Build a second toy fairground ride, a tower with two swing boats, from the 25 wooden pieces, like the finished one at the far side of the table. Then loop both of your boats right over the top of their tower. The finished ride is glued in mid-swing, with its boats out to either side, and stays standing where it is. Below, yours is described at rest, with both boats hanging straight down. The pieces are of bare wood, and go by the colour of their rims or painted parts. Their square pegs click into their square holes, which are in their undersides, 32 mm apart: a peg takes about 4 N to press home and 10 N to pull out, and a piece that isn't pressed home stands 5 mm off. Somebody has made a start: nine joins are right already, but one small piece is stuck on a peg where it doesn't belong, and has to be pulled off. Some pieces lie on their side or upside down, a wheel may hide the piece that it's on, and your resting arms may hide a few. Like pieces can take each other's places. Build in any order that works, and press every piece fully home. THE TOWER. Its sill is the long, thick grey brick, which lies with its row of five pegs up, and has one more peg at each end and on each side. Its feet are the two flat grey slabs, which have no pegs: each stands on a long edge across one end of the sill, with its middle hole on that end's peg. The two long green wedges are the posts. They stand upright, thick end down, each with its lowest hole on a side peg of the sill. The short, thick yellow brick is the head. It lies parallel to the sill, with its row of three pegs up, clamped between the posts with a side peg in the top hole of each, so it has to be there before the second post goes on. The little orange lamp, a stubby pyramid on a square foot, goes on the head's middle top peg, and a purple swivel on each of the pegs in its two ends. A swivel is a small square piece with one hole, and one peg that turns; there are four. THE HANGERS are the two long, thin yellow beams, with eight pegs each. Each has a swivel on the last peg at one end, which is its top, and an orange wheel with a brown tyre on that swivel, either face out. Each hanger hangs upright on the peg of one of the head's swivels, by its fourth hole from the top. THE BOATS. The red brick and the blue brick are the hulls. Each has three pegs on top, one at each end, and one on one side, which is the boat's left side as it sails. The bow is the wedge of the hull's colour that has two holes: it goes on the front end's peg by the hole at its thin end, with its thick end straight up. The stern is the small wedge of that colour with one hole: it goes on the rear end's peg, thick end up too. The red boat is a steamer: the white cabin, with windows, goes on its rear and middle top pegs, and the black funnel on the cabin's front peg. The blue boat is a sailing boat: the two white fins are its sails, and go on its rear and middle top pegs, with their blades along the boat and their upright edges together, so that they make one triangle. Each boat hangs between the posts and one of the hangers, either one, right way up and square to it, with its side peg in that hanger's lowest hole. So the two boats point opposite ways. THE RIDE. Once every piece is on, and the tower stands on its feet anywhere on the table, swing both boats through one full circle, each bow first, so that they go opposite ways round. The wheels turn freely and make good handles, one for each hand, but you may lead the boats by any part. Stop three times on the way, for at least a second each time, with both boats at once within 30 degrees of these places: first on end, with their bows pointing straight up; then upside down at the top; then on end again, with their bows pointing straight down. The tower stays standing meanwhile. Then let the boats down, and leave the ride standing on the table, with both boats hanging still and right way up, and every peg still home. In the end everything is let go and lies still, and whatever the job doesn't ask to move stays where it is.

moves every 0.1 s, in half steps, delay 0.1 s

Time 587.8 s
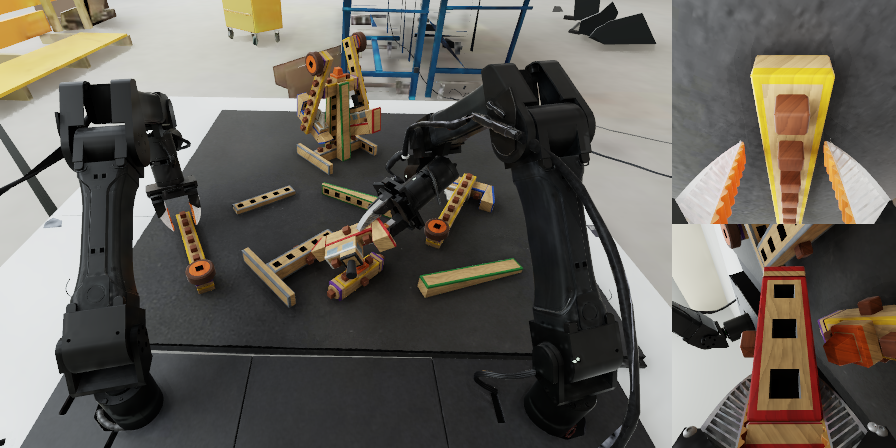C539 R514609378424546454552585498031 L413630410515596474588499548047

L499480515511498504500
L499482515509498504500
L499482515509498504500
L499482515510498502500
L499482515510496502500
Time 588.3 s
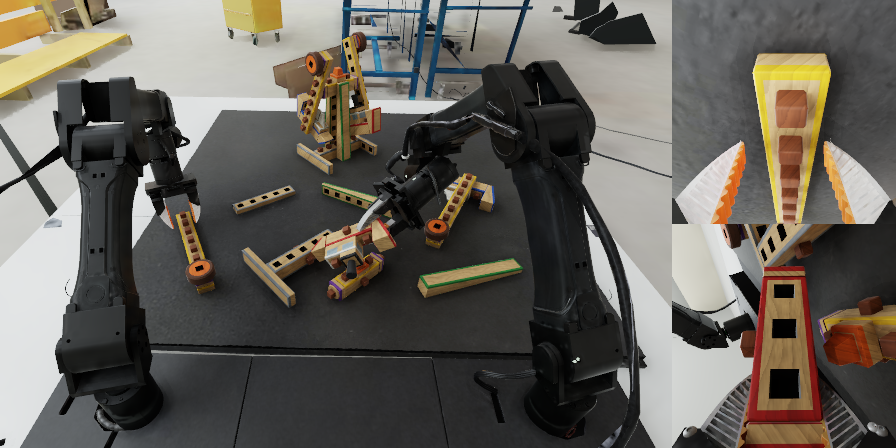C539 R514609378424546454552585498031 L413630410514596475588499548047

L499482515510496502500
L499482515510496502500
L499482515510498502500
L499482515510498502500
L499482515510498502500
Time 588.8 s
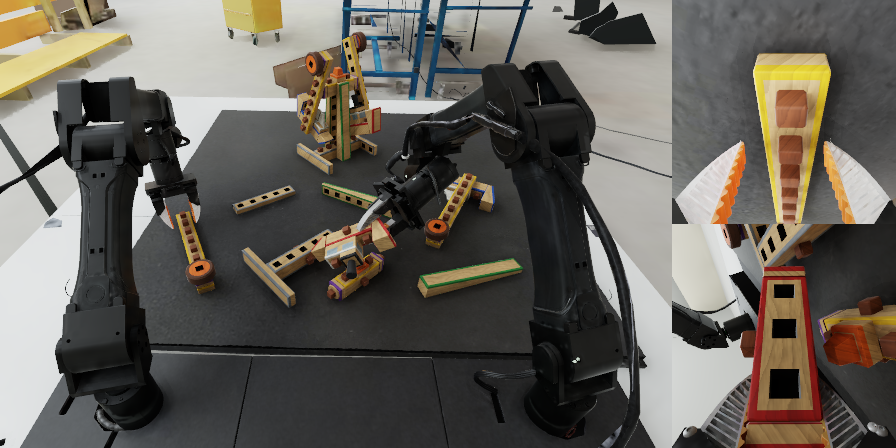C539 R514609378424546454552585498031 L413630410514596475588499548047

L499484515510498502500
L499484515510498502500
L500486511508498501500
L502492507506498502500
L500494504
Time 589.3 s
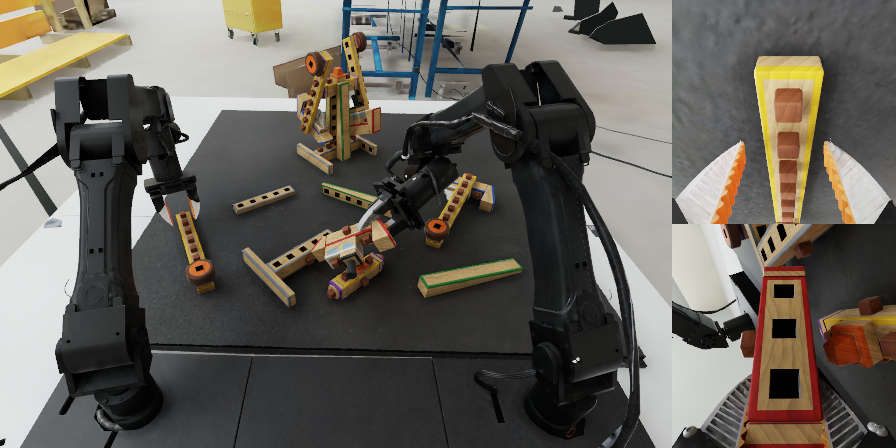C539 R514609378424546454552585498031 L413628411514596478588499548047

L500496504
L500496504
L501496503
L501496503
L501502503
L504508501
L504516500
L505520498
L504516501
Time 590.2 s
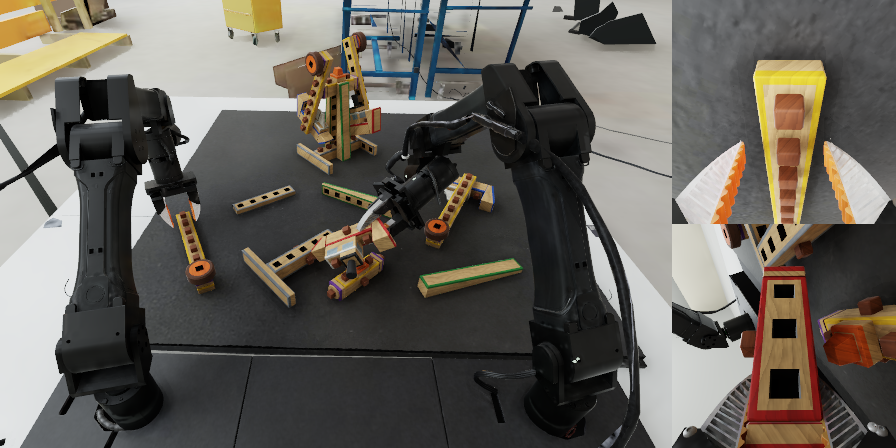C539 R514609378424546454552585498031 L413630411514596478588499548047

L503514503506498500500
L505512504506498500500
L506514502
L505510504
L504508506
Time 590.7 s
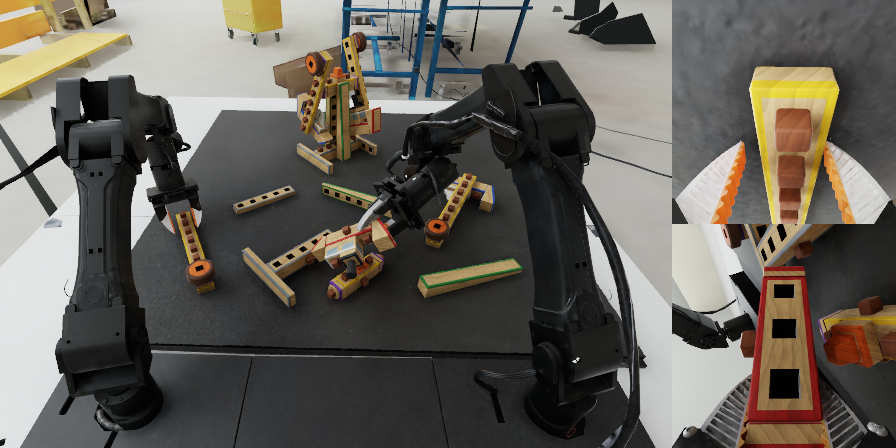C539 R514609378424546454552585498031 L413633410514597478587499549047

L505504504
L505502504
L506500502
L505498504
L506498502
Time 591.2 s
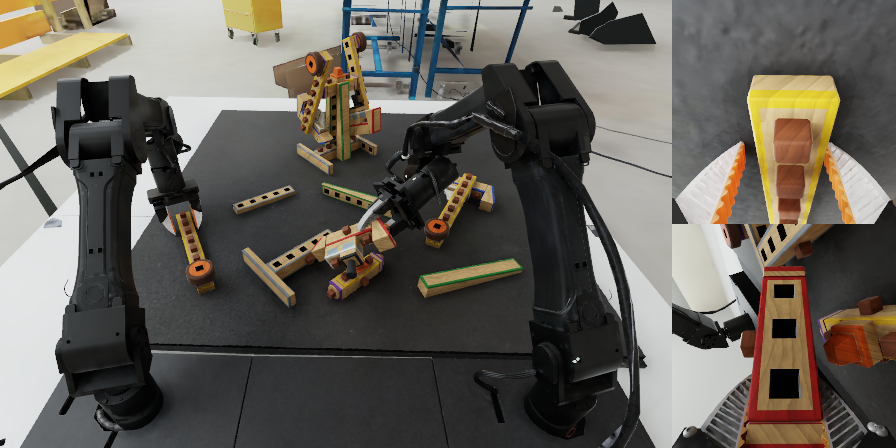C539 R514609378424546454552585498031 L413634410514597479587499549047

L506498502
L506498502
L506498502
L506498502
L506498502
L506498502
L503498503
L503498503
hold
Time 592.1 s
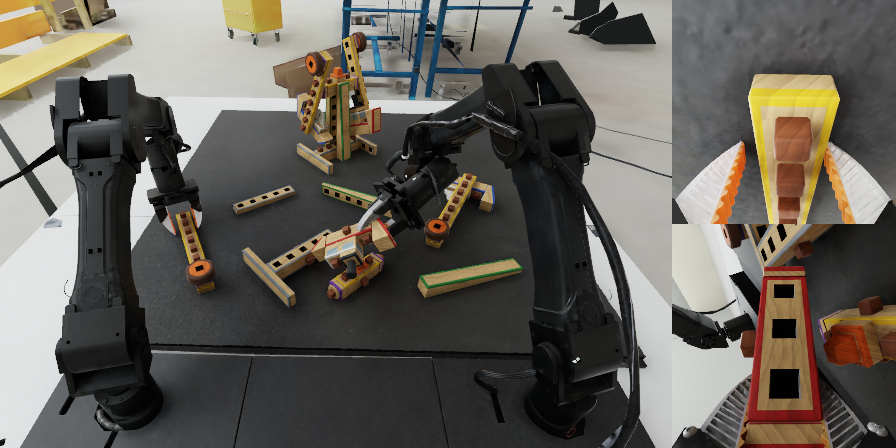C539 R514609378424546454552585498031 L413634410513597480587498549047

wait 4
L502500501502500501474
L502500501502500501474
L502500501500500500486
L500500500500500500490
L500502500500500500490
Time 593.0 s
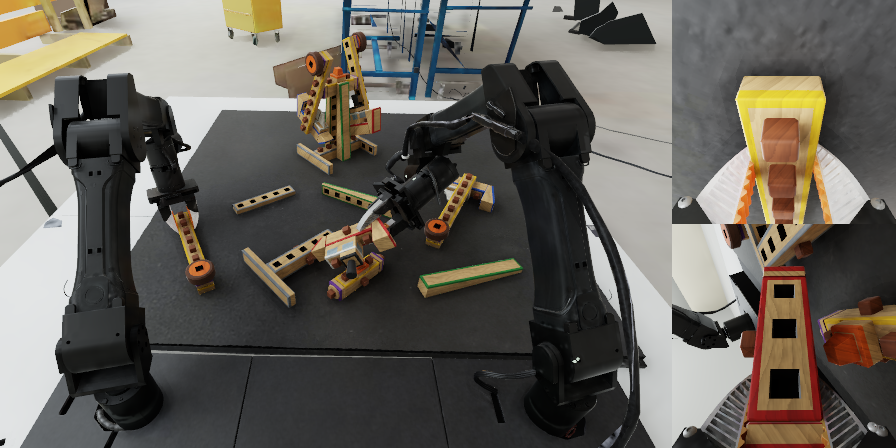C539 R514609378424546454552585498031 L413634411513597480587498549031

L500502500500500500490
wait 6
L500478500
L499454502
L507426503501500498490
L516400502504500495490
L524390494501500492490
L541390483501502487490
L557398481502504484490
L570404475502504479490
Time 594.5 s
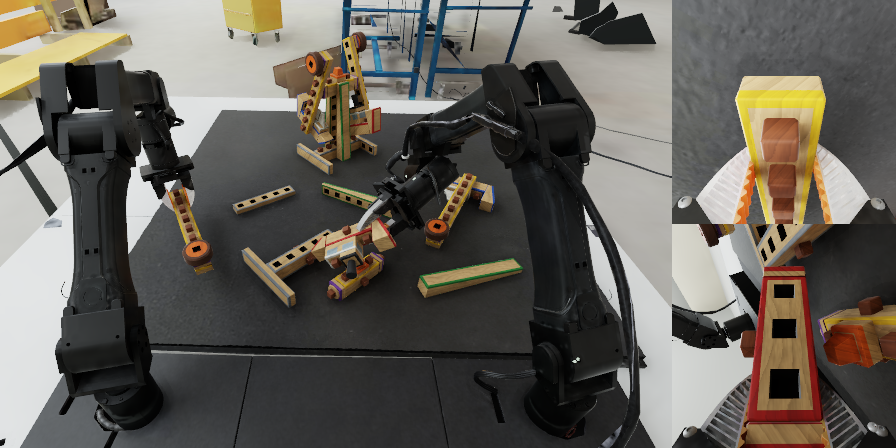C539 R514609378424546454552585498031 L414619414513598488587494549031

L560428478498504482490
L561430474499504480490
L564430473500504478490
L568424475502504477490
L575414471505504476490
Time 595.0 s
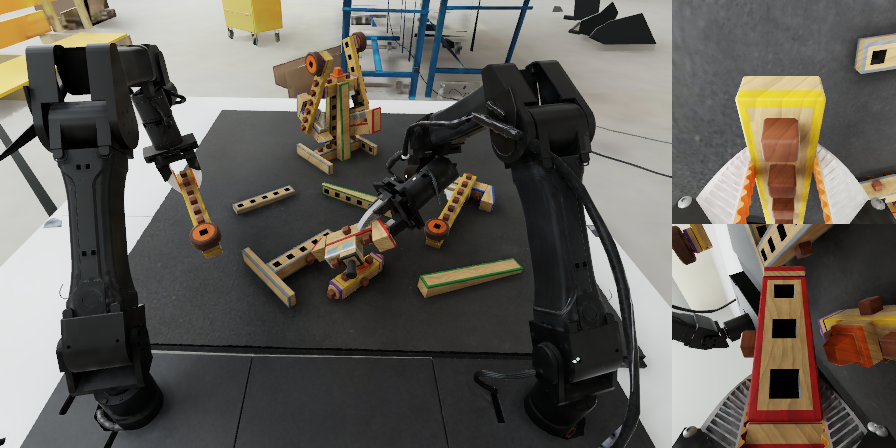C539 R514609378424546454552585498031 L422607414520598495587485546031

L579414466506504474490
L564438467500504477490
L564442462499504476490
L566444461499506476490
L575436456501508475490
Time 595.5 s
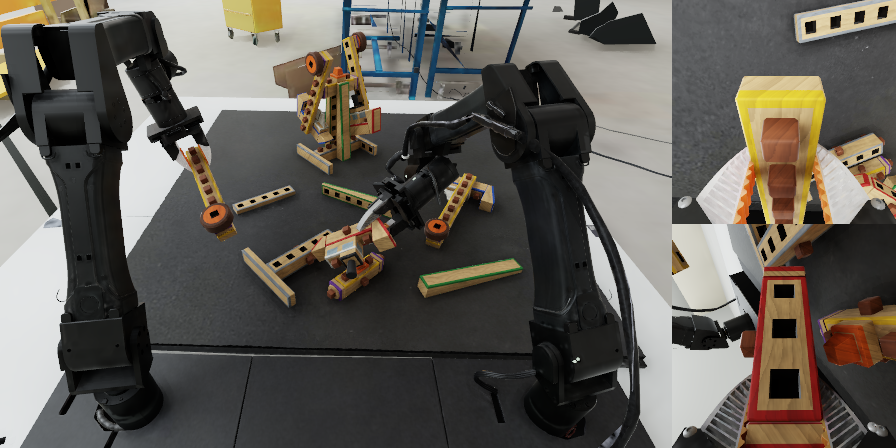C539 R514609378424546454552585498031 L431593412529596503586472542031

L582424454504508474490
L581418450504508472490
L580422449505508470490
L565444454499506474490
L563446453499508474490
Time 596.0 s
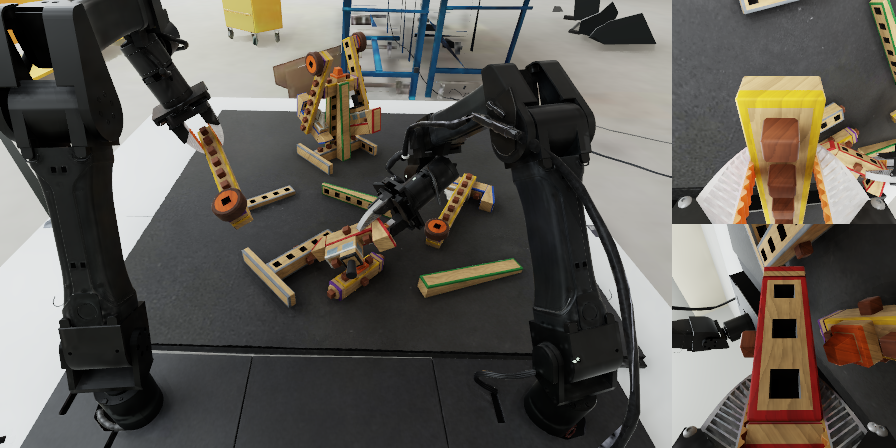C539 R514609378424546454552585498031 L442579407539591511585460535031

L565444452500508472490
L570440447500510472490
L574430441503512471490
L573428438503512469490
L575432434503512469490
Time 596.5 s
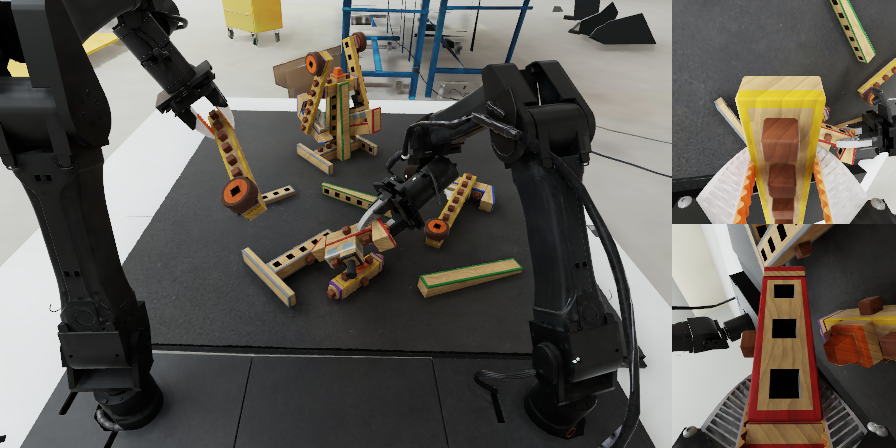C539 R514609378424546454552585498031 L451568400549586515582449527031

L559450448499510474490
L559452448499512474490
L558450445498512471490
L564444435499514470490
L556452444499512474490
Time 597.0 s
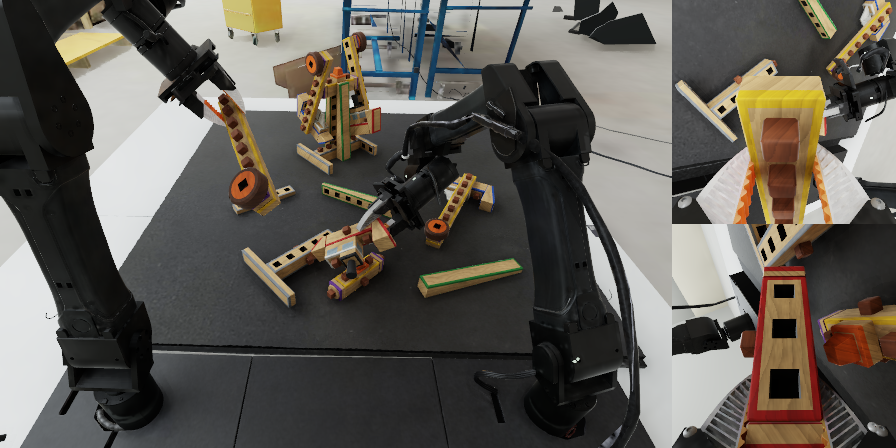C539 R514609378424546454552585498031 L459558392559579517577439519031

L555450440500514472490
L557452436498516471490
L564450428499518470490
L555456442499516474490
L554458437497516473490
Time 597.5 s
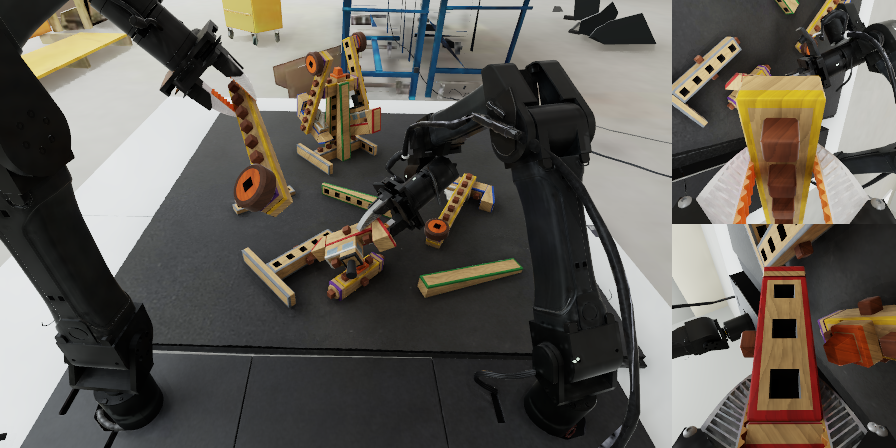C539 R514609378424546454552585498031 L467549381568571516571430510031

L555460435498518471490
L564460424496522471490
L553464441497520473490
L560482450496522477490
L569506454490526481490
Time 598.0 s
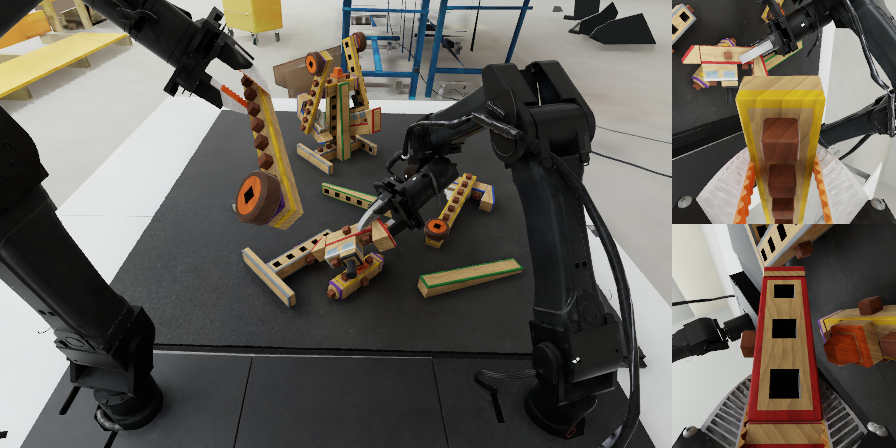C539 R514609378424546454552585498031 L474543369576564511564423501031

L575518456488528482490
L566530485489524489490
L556544511491516495490
L553558525490514503490
L542554529490510503490
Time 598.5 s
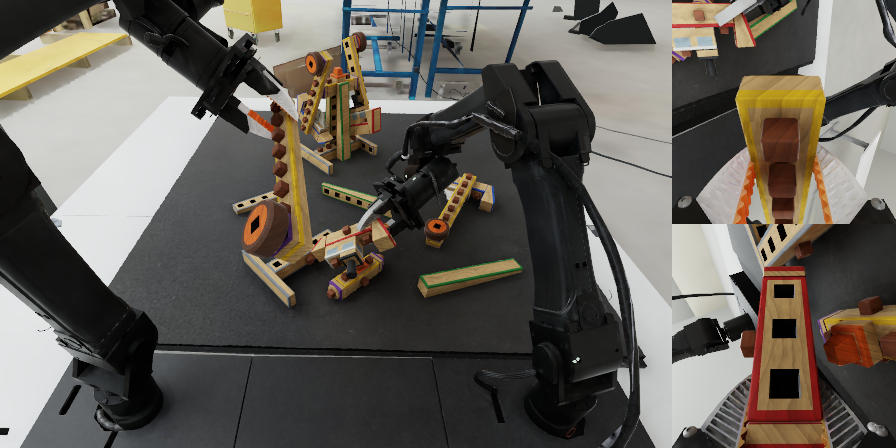C539 R514609378424546454552585498031 L484550362577563495563423498031

L538564536491508507490
L533574536491506512490
L537588538490508515490
L532572534491506513490
L529576530492506514490
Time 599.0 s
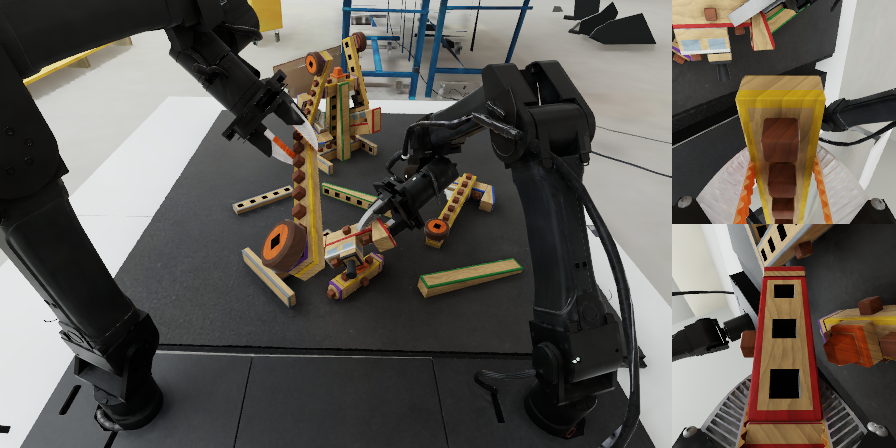C539 R514609378424546454552585498031 L489562366572569487569428500031

L529580526492508516490
L532594523490508520490
L528580522490506515490
L526582516492506516490
L525584514494508517490
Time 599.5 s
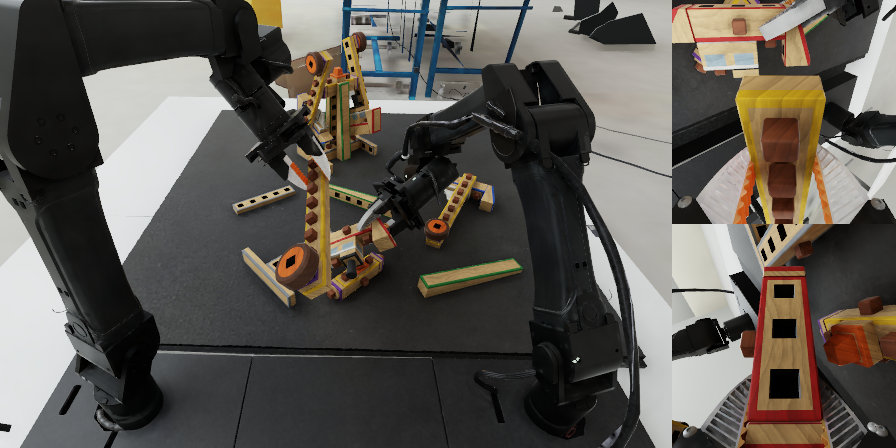C539 R514609378424546454552585498031 L493576370563576482577436500031

L528596511491508518490
L524586509492508516490
L522576509493504512490
L522564509495504509490
L524562505495504507490
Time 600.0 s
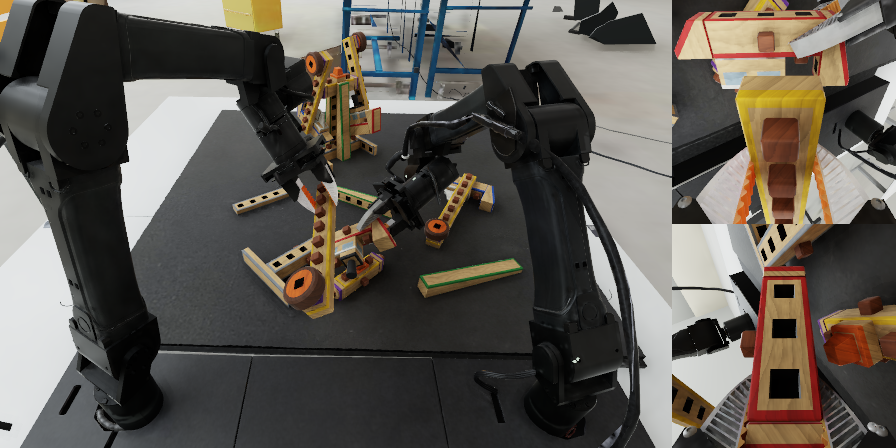C539 R514609378424546454552585498031 L496588371555581478583444498031

L523560502493504506490
L519554501493502506490
L519546501494502504490
L519542501494502504490
L517542500492502503490
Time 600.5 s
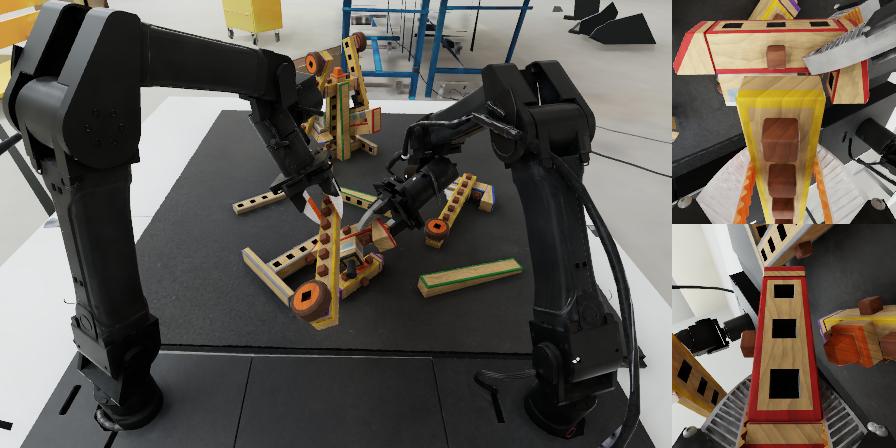C539 R514609378424546454552585498031 L498594371552583478584446497031

L516542498492504505490
L514544497492504505490
L514538497492504503490
L512532496492502503490
L510528495492502503490
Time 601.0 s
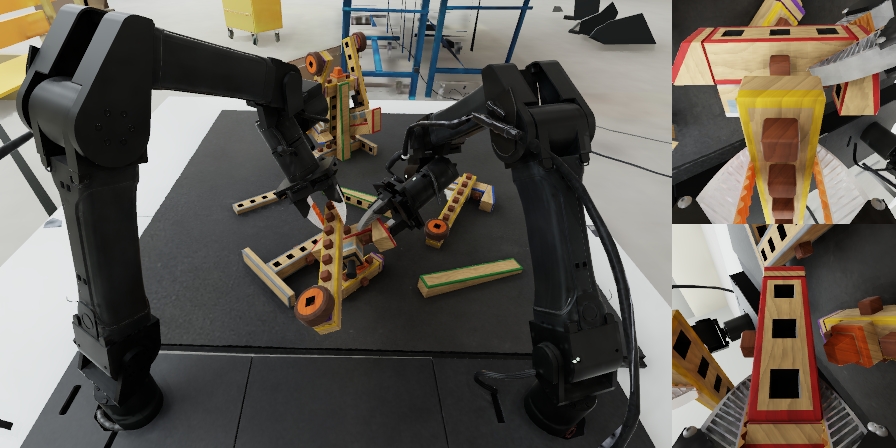C539 R514609378424546454552585498031 L499597371551583477585447497031

L510526495492502503490
L508526495492502503490
L508526495493502502490
L508526495493502502490
L510524495493502502490
L510522495493502502490
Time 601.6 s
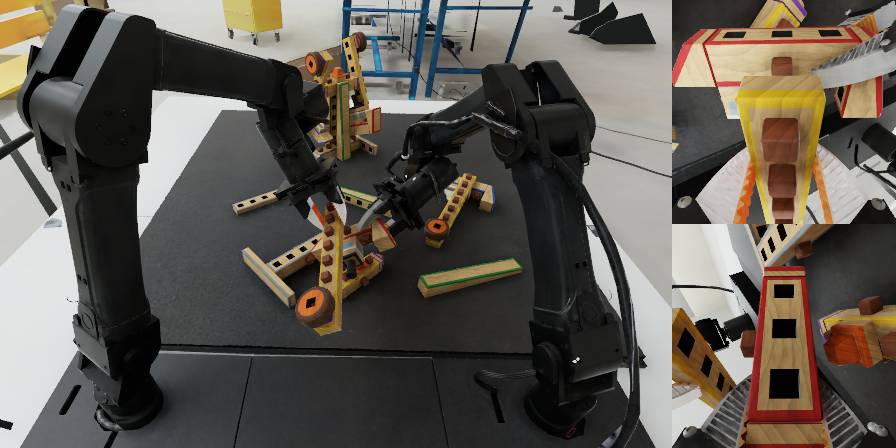C539 R514609378424546454552585498031 L499598371550584477585448497031

L510522495493502502490
L510522495493502502490
L510522495493502502490
L510522495493502502490
L508518495493502502490
L505512498
L504502500
